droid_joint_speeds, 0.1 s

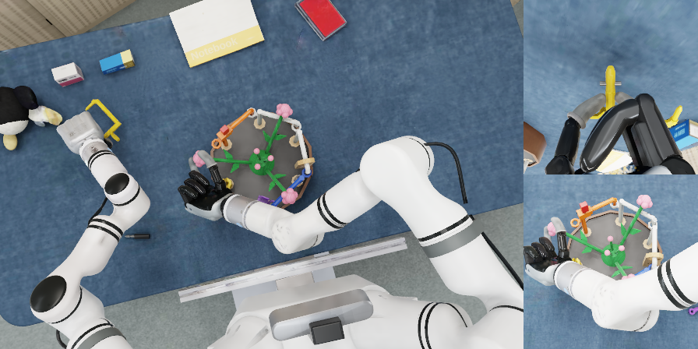R joints 100 -101 18 -94 9 43 152, 373 148 177, 99 -8 -8, -3 53 -85, 46, tips -23 95 123, -38 135 140, -30 83 79, -44 83 63, -60 81 54. L joints -41 -99 -48 -63 -1 54 95, 500 380 51, 11 -33 -94, 86 51 -8, 10, tips 15 101 114, 42 112 136, 32 81 77, 43 81 61, 56 86 48. Camera 225 42 1008, 10 -2 -99, -24 -97 0

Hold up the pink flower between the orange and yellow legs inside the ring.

[-0.07, 0.33, 0.01, -0.45, 0.05, 0.11, 0.00, 0.48, 0.000, 0.000, 0.000, 0.000, 0.000, 0.000, 0.000, 0.000, 0.000, 0.000, 0.000, 0.000, 0.000, 0.000, 0.000, 0.00, 0.00, 0.00, 0.00, 0.00, 0.00, 0.00, 1.00, 0.000, 0.000, 0.000, 0.000, 0.000, 0.000, 0.000, 0.000, 0.000, 0.000, 0.000, 0.000, 0.000, 0.000, 0.000]
